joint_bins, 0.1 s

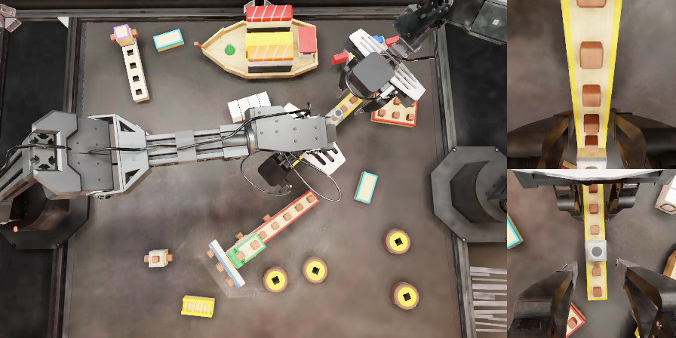R joints -47 0 27 32 66 -104, 171 -172 122, -34 36 -87, 74 68 0, 39. L joints 7 48 -34 11 67 143, 123 -116 32, 17 -18 -97, 74 68 1, 31. Camera -29 15 697, 13 0 -99, -1 -100 0

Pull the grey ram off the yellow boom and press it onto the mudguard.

128 128 128 128 128 128 170 128 128 128 128 128 128 0
